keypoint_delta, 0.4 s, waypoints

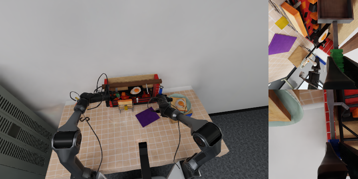R 163 742 573, 5 51 86, -100 -2 6, 18. L -142 689 548, 72 46 53, 3 -77 63, 18. Camera 939, -2 76 65, 100 3 0

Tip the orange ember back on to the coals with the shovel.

R497504507483501502518501500 L516497497486551473476523498
